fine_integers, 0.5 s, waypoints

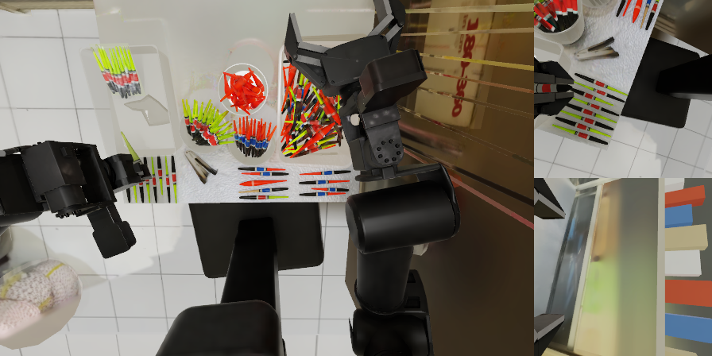R 461 -221 279, 96 15 -24, 15 -99 0, 107. L 229 154 121, -23 -7 -97, -25 97 -1, 10. Camera 344 -122 699, -26 4 -96, -13 -99 0
46106,-22071,27947,-23956,-1758,-18733,10660,22930,15413,12066,3582,-28798,632,1002

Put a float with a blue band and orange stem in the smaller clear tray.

46106,-22071,27947,-23956,-1758,-18733,10660,29900,18449,5253,5991,-28192,854,0
